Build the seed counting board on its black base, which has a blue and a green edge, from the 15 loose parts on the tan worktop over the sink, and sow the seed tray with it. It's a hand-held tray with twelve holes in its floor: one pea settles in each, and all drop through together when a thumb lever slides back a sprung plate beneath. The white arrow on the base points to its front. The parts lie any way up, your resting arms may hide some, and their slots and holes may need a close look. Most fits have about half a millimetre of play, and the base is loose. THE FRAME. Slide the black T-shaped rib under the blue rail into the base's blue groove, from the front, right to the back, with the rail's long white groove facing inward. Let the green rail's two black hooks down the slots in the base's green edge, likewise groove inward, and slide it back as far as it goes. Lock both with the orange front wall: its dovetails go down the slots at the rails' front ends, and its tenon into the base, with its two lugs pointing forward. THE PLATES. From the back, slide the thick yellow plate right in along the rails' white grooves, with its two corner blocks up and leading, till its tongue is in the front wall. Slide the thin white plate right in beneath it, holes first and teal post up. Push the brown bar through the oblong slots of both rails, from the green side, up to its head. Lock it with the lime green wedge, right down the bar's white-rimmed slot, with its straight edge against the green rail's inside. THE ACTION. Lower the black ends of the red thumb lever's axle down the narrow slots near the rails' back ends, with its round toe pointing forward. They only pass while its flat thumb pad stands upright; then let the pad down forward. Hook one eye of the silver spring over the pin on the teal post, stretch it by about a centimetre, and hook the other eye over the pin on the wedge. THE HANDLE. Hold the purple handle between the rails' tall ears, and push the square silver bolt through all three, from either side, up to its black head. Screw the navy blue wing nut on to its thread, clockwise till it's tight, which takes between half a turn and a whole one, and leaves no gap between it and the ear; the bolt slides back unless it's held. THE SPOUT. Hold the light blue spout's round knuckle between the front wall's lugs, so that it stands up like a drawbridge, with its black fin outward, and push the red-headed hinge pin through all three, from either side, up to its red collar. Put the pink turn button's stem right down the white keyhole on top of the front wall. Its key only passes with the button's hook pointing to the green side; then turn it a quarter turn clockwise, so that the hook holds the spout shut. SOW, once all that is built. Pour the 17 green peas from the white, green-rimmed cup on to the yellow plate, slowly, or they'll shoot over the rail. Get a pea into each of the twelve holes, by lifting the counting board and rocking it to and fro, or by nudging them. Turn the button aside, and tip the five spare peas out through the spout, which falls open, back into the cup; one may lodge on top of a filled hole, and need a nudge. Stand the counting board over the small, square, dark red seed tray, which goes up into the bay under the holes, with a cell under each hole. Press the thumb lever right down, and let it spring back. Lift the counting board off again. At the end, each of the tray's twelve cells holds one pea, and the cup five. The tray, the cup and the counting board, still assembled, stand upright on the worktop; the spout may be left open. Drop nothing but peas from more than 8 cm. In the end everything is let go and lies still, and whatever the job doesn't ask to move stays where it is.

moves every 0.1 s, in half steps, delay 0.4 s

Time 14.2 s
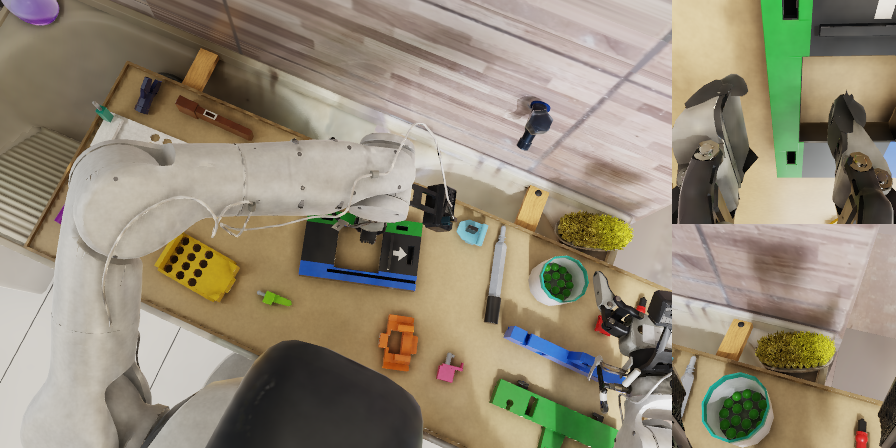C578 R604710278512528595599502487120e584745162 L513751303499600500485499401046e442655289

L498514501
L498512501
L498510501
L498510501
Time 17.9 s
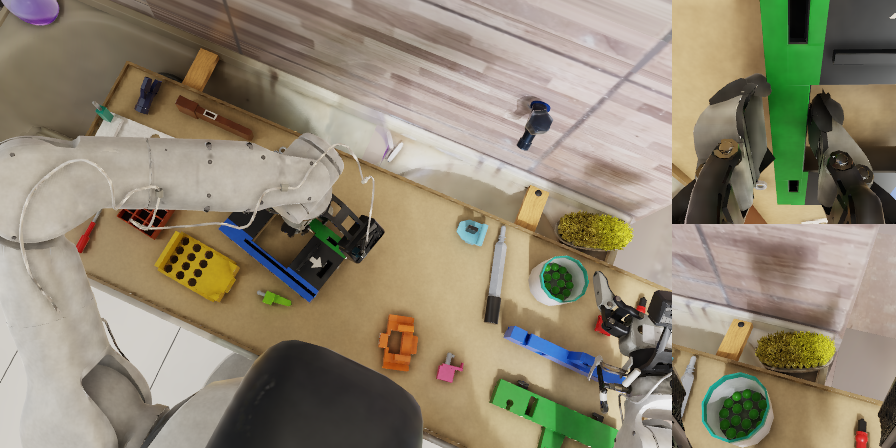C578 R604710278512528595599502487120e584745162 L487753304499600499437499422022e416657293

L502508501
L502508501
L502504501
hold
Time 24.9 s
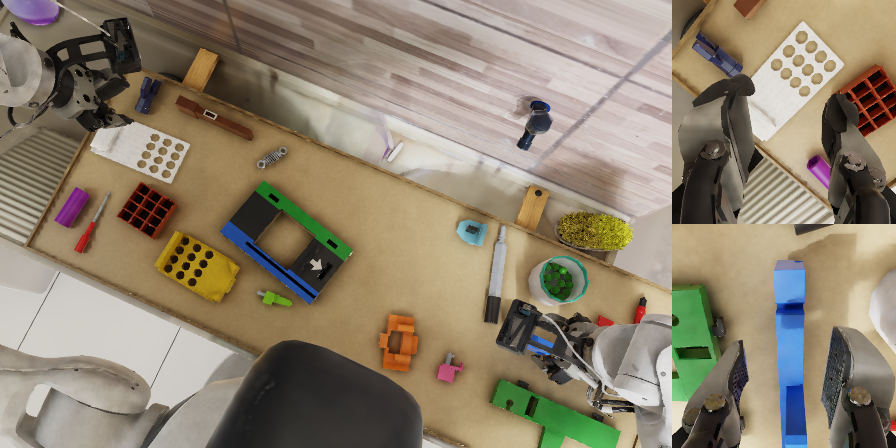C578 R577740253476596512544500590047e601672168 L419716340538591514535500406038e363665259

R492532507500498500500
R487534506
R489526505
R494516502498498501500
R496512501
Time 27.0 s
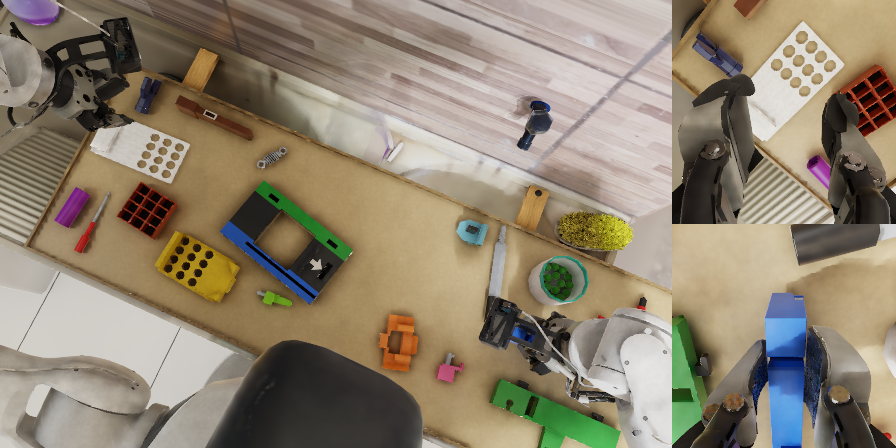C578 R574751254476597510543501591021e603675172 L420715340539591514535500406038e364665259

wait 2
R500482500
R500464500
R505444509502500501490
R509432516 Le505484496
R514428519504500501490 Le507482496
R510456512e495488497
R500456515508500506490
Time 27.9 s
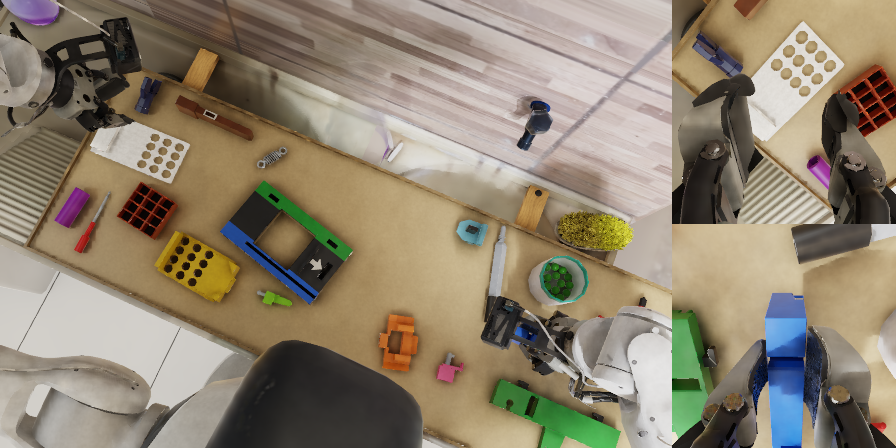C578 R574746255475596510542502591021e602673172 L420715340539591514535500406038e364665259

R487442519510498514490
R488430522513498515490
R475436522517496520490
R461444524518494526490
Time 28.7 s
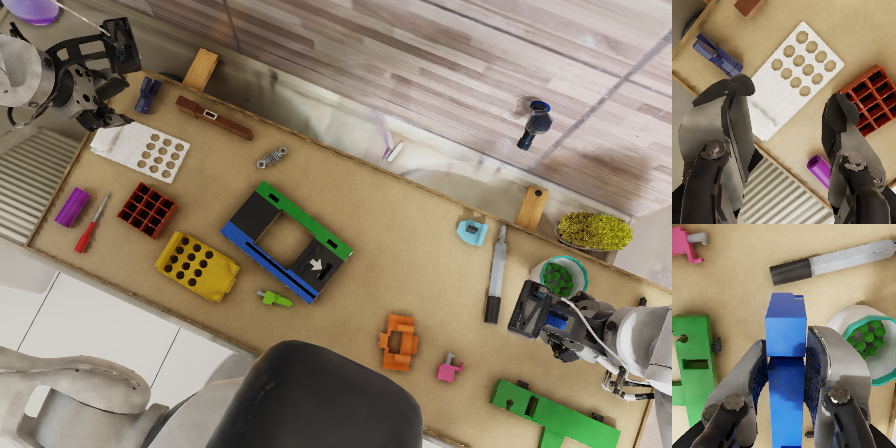C578 R571721262461590520539497592021e602672171 L419715340539591514535500406038e364663258

R432484517516490531490
R453494510510492520490 Le503490497
R452498508505494517490 Le503490497
R437494513508494519490
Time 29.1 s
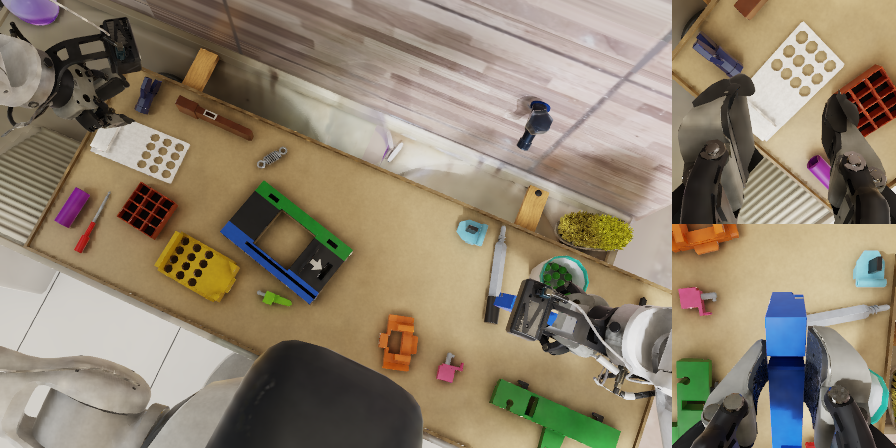C578 R561715265444578527535493593021e605682173 L419715340539591514535500406038e364663258

R431496513508494519490
R430500511504498513490e497480511
R428504512501500510490e496470516
R428504512502500506490
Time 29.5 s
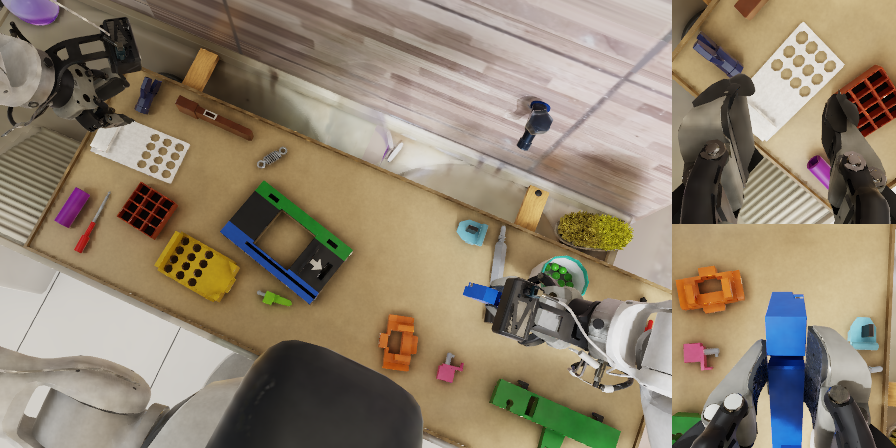C578 R550712269431566530532490594021e606688175 L420715340539591514535500406038e365662258

R458504505
R457508503498502499490
R441508512494508495490e490458530
R425510508494506494490e485444540
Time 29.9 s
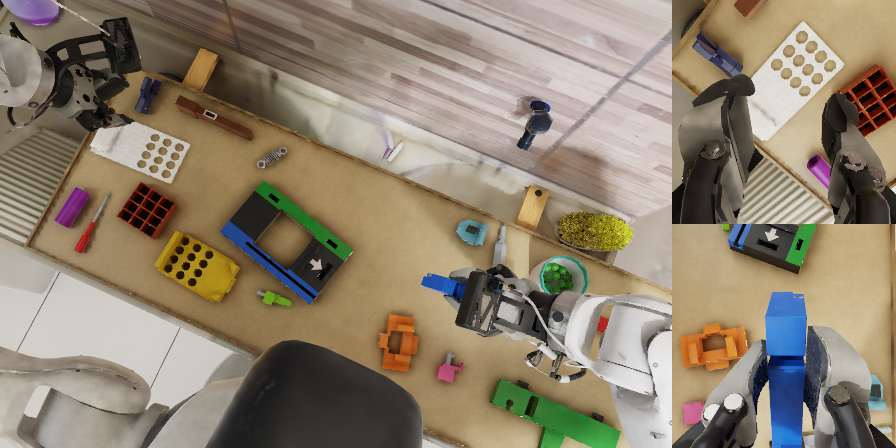C578 R535712272425557532532490594021e606685178 L419715340539591514535500406038e365662258

R457508503496502493490
R457512503493504490490
R445516511488512483490
R439516504488510483490
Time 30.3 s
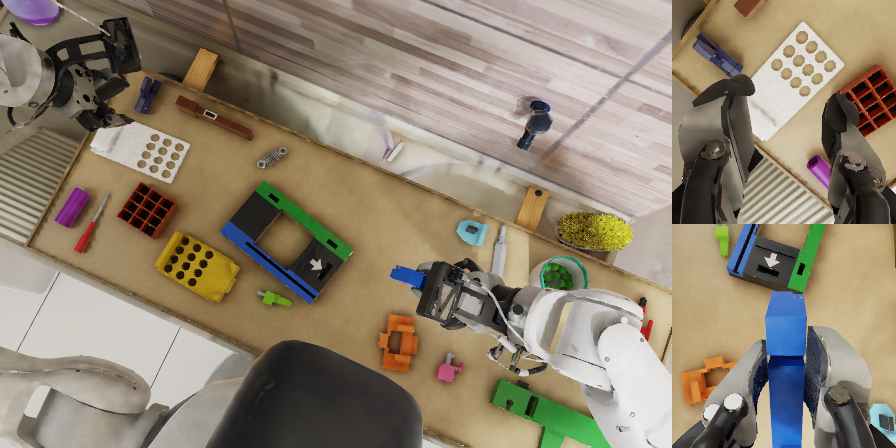C578 R524713274427559534536492593021e605680183 L419715340539591514535500406038e365661258

R440518504487510479490
R439524504482514474490e437414568
R439528504481514472490e421408570
R447532506482514470490
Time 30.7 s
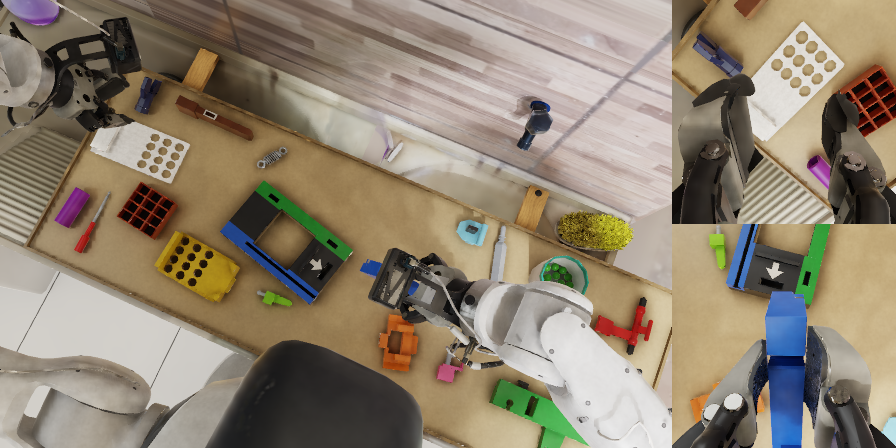C578 R514716276434567534542495591021e600670192 L419715340539591514535500406038e365661258

R451538503480514470490
R448540501479512471490
R451548498480510475490
R455554497483510478490e406474556
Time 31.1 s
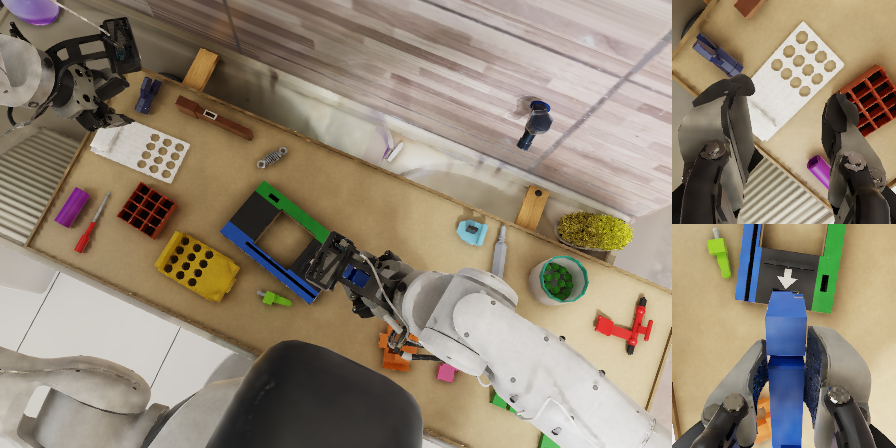C578 R502721277451582531551499586021e588656205 L419715340539591514535500406038e365661258

R467546495486508483490e423482541
R475550495492506488490
R476560491495504491490
R474570485493502492490
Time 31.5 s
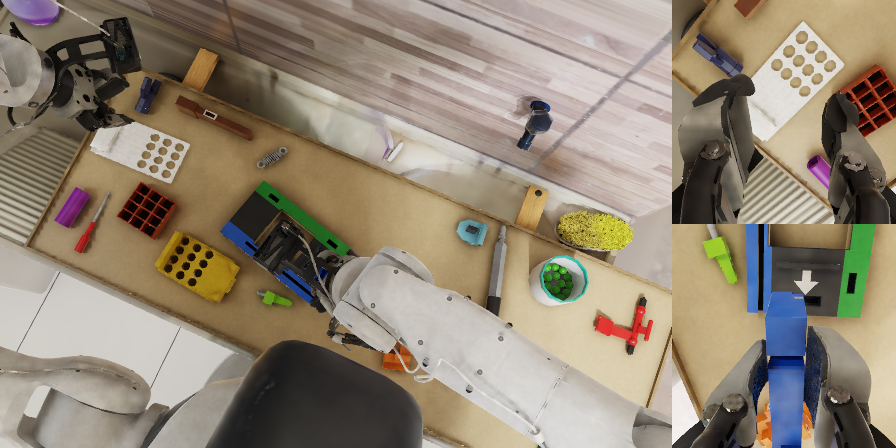C578 R492730277470593521559501581021e571648219 L419715340539591514535500406038e365661258

R486542490494502495490
R496514495
hold
L530490495494500500540
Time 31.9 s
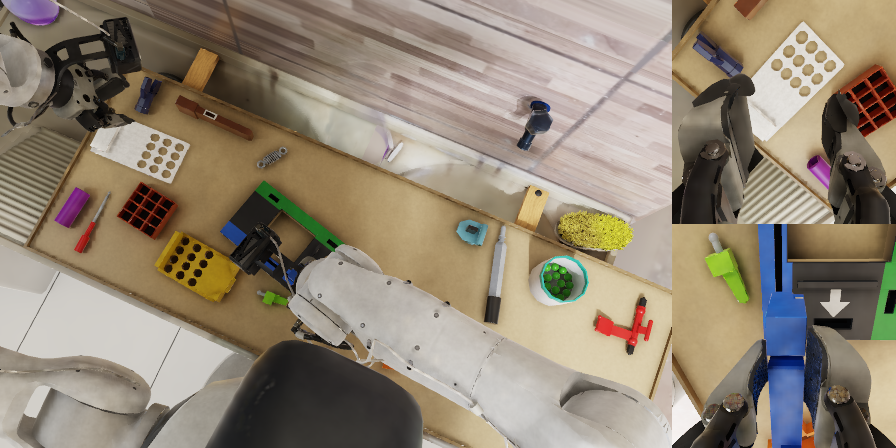C578 R485741276478596517562500578021e559647227 L419715340539591514535500406038e365661258

L557482489485502500540
L565480488484504503540
L536492495490502503540
L537500493492504502538
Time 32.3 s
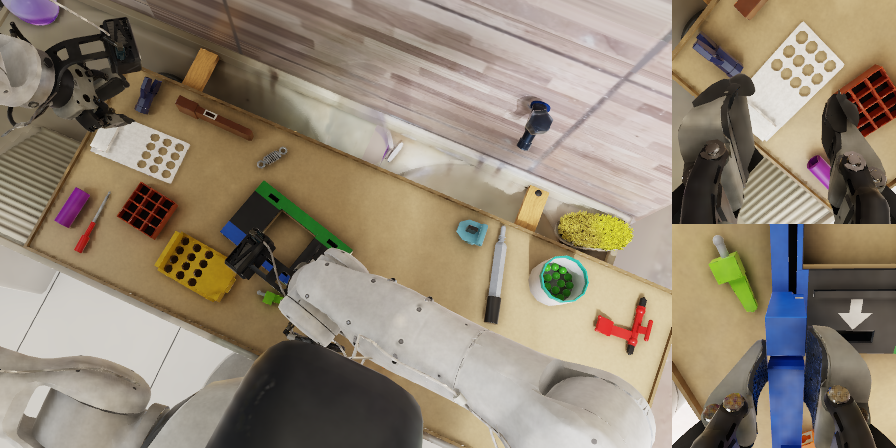C578 R484745275480597515562501578021e556648229 L421715340539591513535499406044e366660258

L557502487487506500524
Re492492494 L569500485485508500509
Re492490494 L539502492492506502500
L541506490492506500500
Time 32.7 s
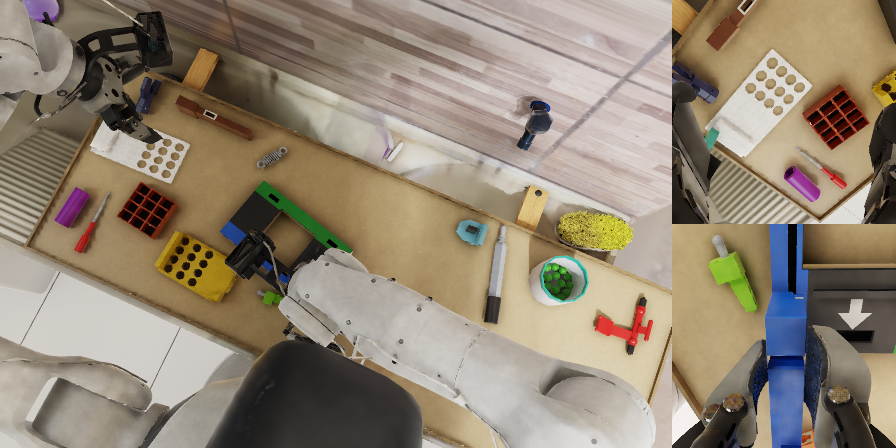C578 R484745275480597515563501578021e556648229 L432712337539592504533490406103e374652263

L557508482487508498500
L567510479485510500500e538498534
L538508488492506500500e520504523
L541510485491506499500
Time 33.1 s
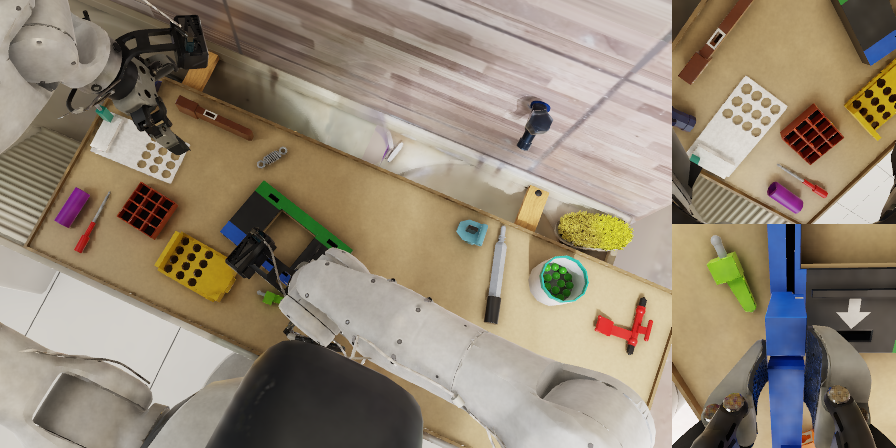C578 R484745275480597515563501578021e555647229 L443712335540591495529482406119e381648268

L556510479489508497500
L565514474487510498500
L539510484491506499500
L538512482491506499500e517510522
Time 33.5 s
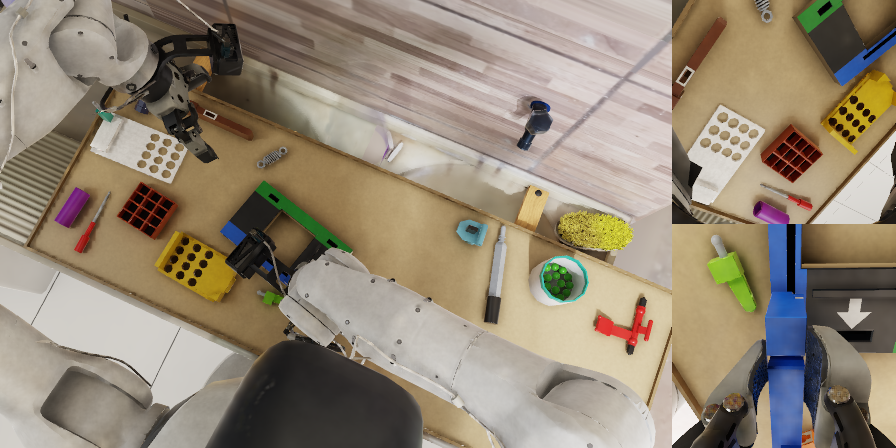C578 R484745275480597515563501578021e555647229 L454713331541590485524474406119e387647273

L552512473487506498500e523514526
L563516466484508496500
L540510479491506499500
L537510478489506499500
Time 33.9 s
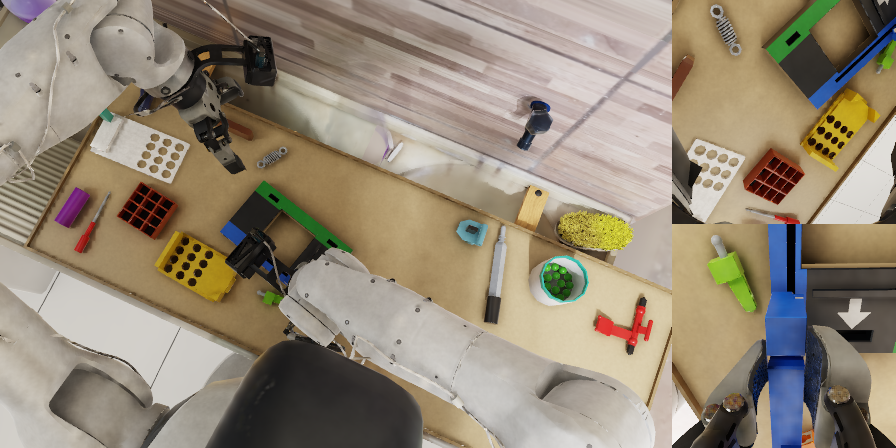C578 R484745275480597515563501578021e555647229 L464715327542588476518466408119e394647278

L551512468484508496500
L557518461484510496500
L535512477491506499500e514518519
L536510474489506497500e512522519
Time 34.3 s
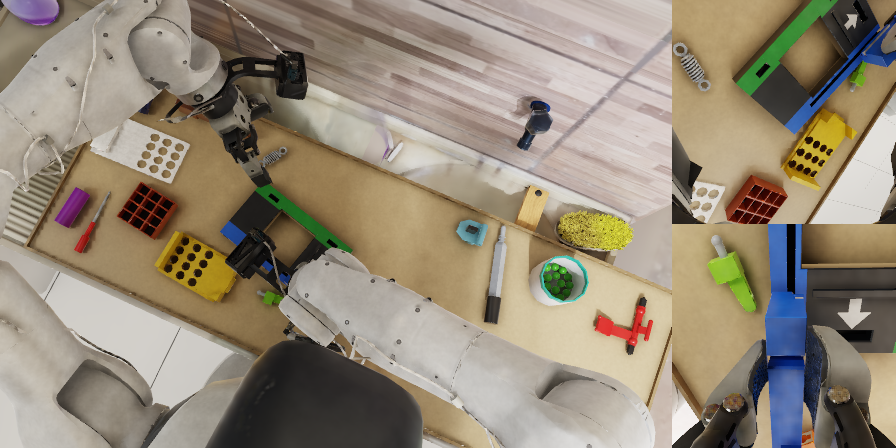C578 R484745275480597515563501578021e555647229 L475718321542584466513458410119e399649282

L547510462484506495500
L555514454482508495500
L534510473489506497500
L533510471489506497500
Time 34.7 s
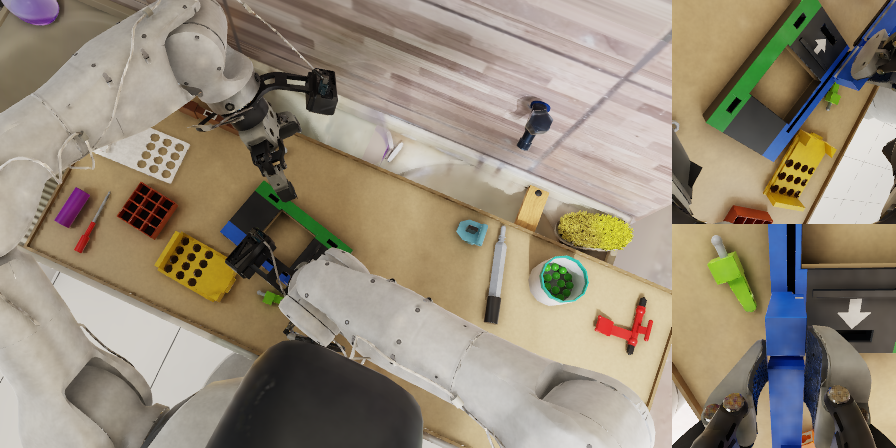C578 R484745275480597515563501578021e555647229 L484720315542580456508449414119e405651286

L544508459484506495500
Re493494496 L549510454482508495500e526532523
Re493492496 L533508471487506498500e514530519
L525504473489504497500
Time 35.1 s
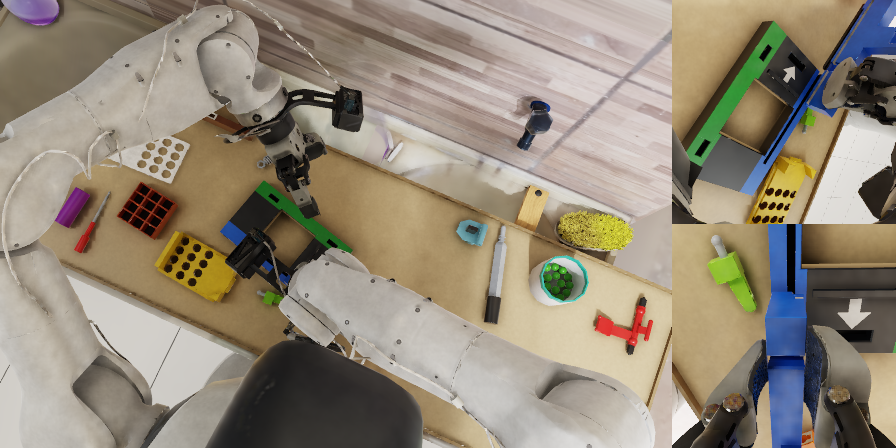C578 R484745275480597515563501578021e555647229 L493722307543573446502440420119e410654290

L525502473489504497500
L523502474491504497500
L519502480493504498500
L516500483493502498500
